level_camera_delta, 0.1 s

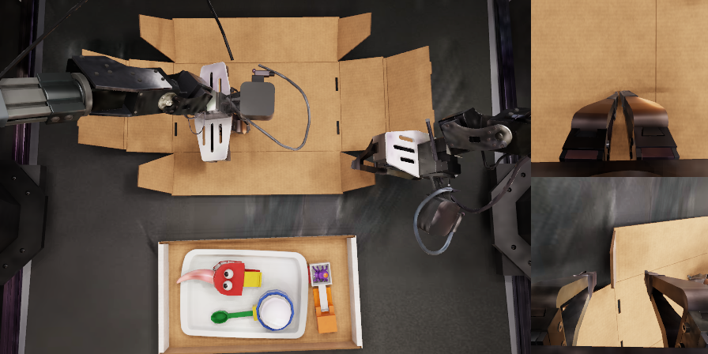R 164 650 93, -53 85 -9, -85 -52 5, 44. L -37 701 172, 42 91 1, 1 1 -100, 0. Camera 717, 0 99 12, 100 0 0

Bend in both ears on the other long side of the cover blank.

R500507495499499499501 L499501497499501501500
